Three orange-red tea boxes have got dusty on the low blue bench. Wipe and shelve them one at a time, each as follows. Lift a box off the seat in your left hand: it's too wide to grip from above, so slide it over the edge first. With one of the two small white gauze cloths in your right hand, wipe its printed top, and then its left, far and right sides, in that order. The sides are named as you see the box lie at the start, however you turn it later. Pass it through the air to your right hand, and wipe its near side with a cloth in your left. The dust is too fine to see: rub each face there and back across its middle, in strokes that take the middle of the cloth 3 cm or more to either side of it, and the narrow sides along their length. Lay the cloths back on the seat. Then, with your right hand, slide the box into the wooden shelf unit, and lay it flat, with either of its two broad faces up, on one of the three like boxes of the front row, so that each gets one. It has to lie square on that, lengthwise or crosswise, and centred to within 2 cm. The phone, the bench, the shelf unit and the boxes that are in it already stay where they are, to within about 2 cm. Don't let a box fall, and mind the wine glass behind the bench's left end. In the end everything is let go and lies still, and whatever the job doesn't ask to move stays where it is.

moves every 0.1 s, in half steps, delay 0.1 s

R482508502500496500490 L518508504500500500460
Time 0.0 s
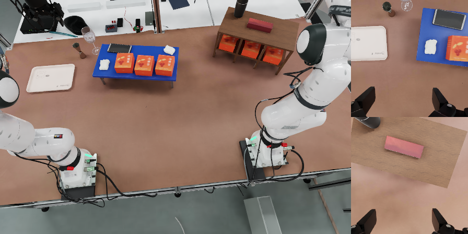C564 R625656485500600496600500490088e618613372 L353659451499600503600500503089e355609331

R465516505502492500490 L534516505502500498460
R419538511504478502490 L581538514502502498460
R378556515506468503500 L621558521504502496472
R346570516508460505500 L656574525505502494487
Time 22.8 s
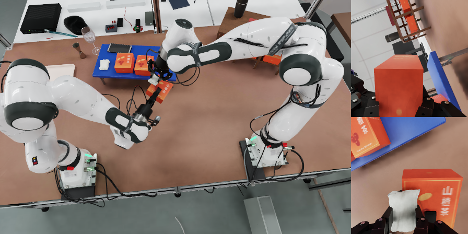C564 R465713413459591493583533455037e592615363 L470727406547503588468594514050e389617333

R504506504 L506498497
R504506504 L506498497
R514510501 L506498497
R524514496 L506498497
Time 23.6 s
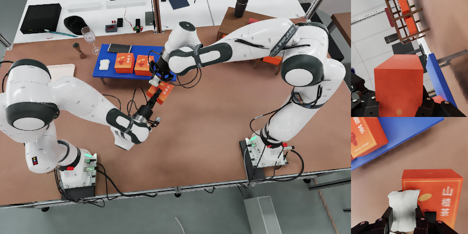C564 R467715411456590493581536454037e593614361 L471728405548504588467594514050e389617333

R636550442499500492490 L495486512
R636552438499500492490 L490486517
R618546445499498492490 L488486517
R597540451499498492490 L489488515
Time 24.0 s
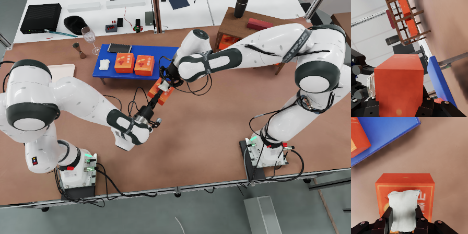C564 R480720406456590494581536453037e600612354 L472728404548503588468594514050e390618333

R568530462499498492490 L491492511
R545520470499496494490 L493498505
R530514475496496496490 L496500502
R522512476496496496490
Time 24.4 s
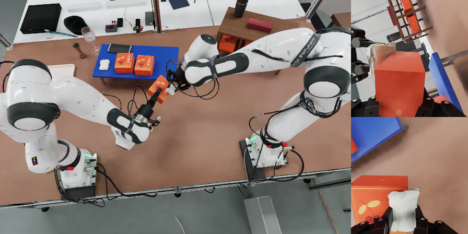C564 R488722404457590495581535453037e604610350 L471727406547501588469594515050e390618333

R522510476496496496490
R522510476496496496490
R522510476496496496490
R522510476496496496490
R520510478 L498502496
R520510478 L498502496
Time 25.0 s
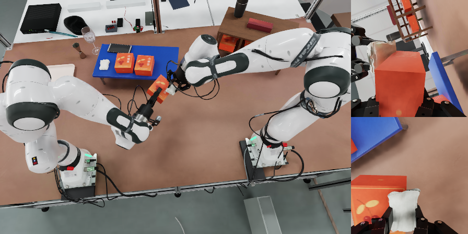C564 R488723404457590494581535453037e604610350 L471726406546502589469594515050e389617333

R520510478 L498502496
R520508478 L498502496
R520508478 L498502496
R520508478 L500504496
R520508478 L500504496
R520508478 L500504496
R518506478 L500502496
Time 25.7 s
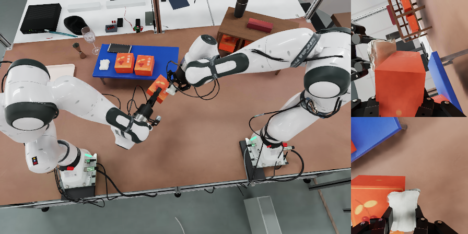C564 R488723403458590494581535453037e604610350 L471726406546502589469594514050e389617333

R518506480 L502502496
R518504482
R516502483
R515500485
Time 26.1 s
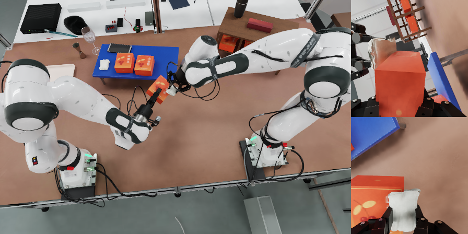C564 R489724403458591494581535453037e604610350 L471727406547502588468594514050e389617333

R515500485
R505496490498500500490
R495494493
R469484507496506504490
R442474521495510508490
R416462536495512508490
R395458551495510508490 L504504496
R386456562496506504490 L505508494
R385458568 L505510494
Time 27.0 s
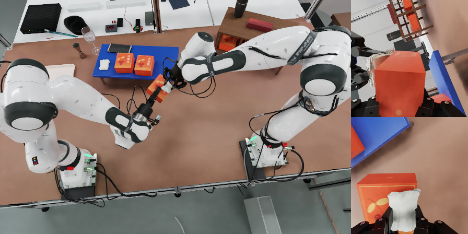C564 R481719406455589495578537449037e602611353 L470725407546501589469594515050e388617333

R402466561 L505510494
R416470557 L507508495
R442480541 L509508495
R461488531 L509506495
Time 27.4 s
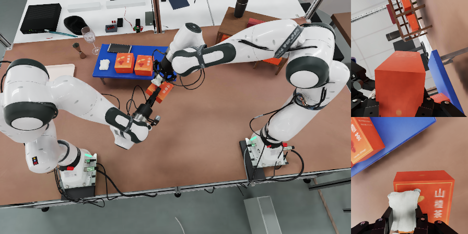C564 R469714413454589494577537448037e595614360 L470726407546502589468594514050e388617333

R476492520 L511504495
R484494517 L511504495
R489496515 L511504495
R489496515 L510504497
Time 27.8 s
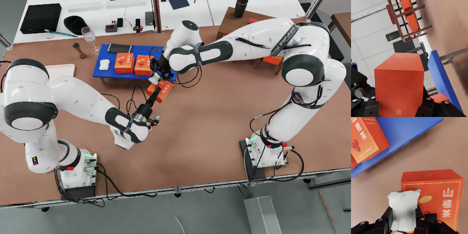C564 R466714414454588494577537448037e593615362 L470726406546502589468594514050e388617333

R491496513 L508504497
R493498511 L508504499
R495498508 L508502499
R497500506 L508502499
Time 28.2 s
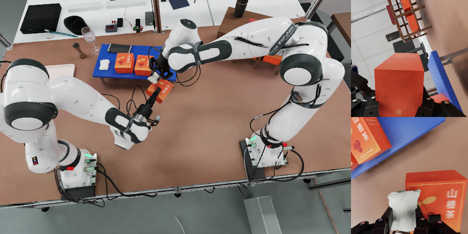C564 R465713415454589494577536448037e592615363 L470726406546502589468594514050e388617333

R499500506 L508502499
R499500506 L506502501
R499500506 L506502501
R498500504 L504502500
R498500504
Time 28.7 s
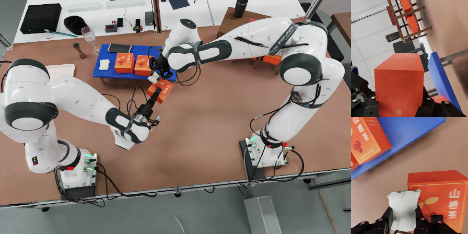C564 R465713416454589494577536448037e592615363 L471727406547502588469594514050e389617333

hold
hold
L496500504
L496500504
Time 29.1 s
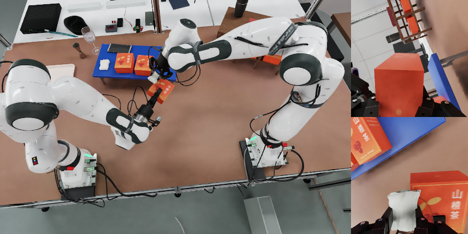C564 R465713416454589494577536448037e592615363 L472727405547503588469594514050e389617333

L496500504
L496500504
L496498504
R508490501 L496498504
